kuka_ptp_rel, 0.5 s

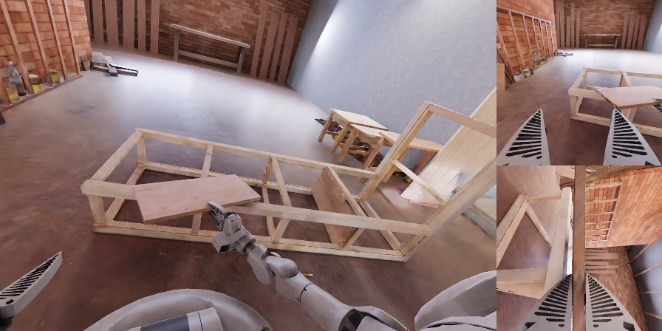R joints -50 -30 -23 -68 -61 14 -26, 622 -176 362, 91 40 -8, 11 -5 99, 21. L joints 128 -3 -7 -164 -5 17 -6, 335 252 558, 93 -1 -36, -1 -100 1, 119. Base. Head -23 36. Camera 44 6 985, 75 -39 -53, -31 -92 24

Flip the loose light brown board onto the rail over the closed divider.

R: PTP_REL {A1 5.97, A2 2.82, A3 -4.38, A4 12.79, A5 -4.89, A6 -0.53, A7 -9.15}
R: GRIP(0.0)
